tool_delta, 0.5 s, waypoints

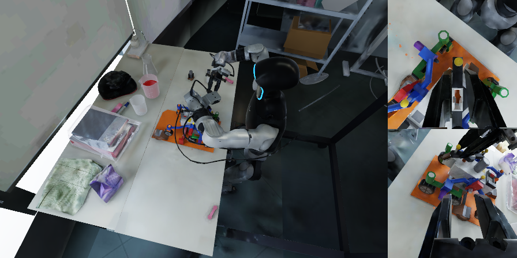R 88 729 680, -26 44 -86, -86 -50 0, 25. L 69 752 557, 44 88 20, 41 0 -91, 11. Camera 902, 0 85 53, 100 0 0

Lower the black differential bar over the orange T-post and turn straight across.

R500500500500500500501 L495502509500501499489
